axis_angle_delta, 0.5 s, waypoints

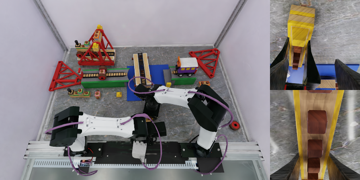R 168 -48 16, 0 1 -100, -27 -96 -1, 31. L 100 -13 78, 17 -7 -98, 10 99 -5, 55. Camera -110 4 850, 49 3 -87, 1 -100 -3

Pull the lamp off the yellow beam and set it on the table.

right position: -0.2 -0.2 -0.2; rotation: -0.59 0.41 0.70 0.6; gripper: 1.8
left position: -0.5 -1.3 -0.5; rotation: 0.38 -0.11 -0.92 10.3; gripper: 5.5
